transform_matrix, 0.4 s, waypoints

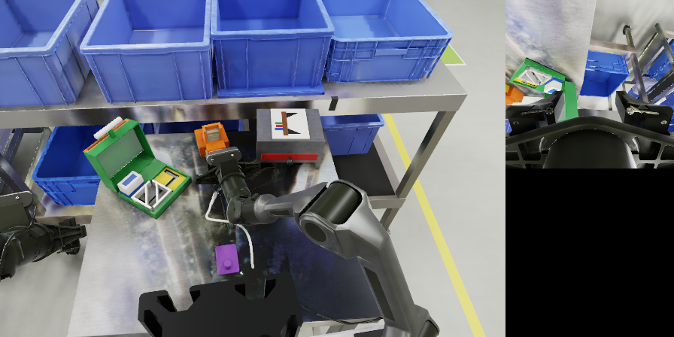R 501 -10 82, 96 17 -20, -18 98 0, 34. L 266 332 160, 64 8 -77, -12 99 0, 73. Camera -116 -6 739, 65 -9 -76, -14 -99 0
right matrix: -0.198 -0.177 0.964 0.501 -0.034 0.984 0.174 -0.010 -0.980 0.001 -0.201 0.082; gripper: 0.034
left matrix: -0.760 -0.118 0.638 0.266 -0.090 0.993 0.076 0.332 -0.643 0.000 -0.766 0.160; gripper: 0.073

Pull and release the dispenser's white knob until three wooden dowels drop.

right matrix: -0.201 -0.173 0.964 0.527 -0.033 0.985 0.170 -0.004 -0.979 0.002 -0.204 0.054
left matrix: -0.760 -0.116 0.640 0.267 -0.087 0.993 0.076 0.332 -0.644 0.002 -0.765 0.160; gripper: 0.074
